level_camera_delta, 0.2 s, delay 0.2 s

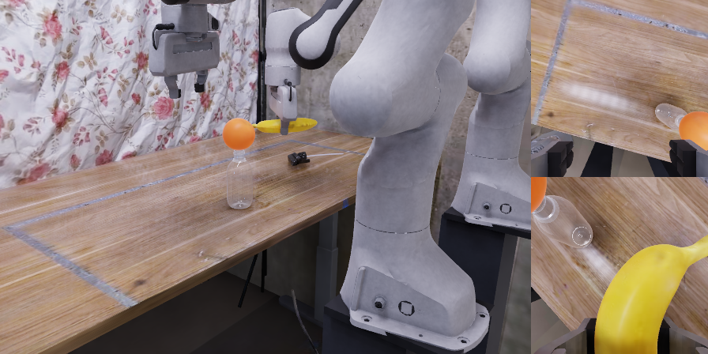R 43 269 1233, 0 100 -1, -15 1 99, 36. L -155 139 997, 0 100 0, 41 0 91, 76. Camera 436, 0 31 95, 100 0 0

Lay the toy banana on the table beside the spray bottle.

R477430442501549499489 L425498401500500500502
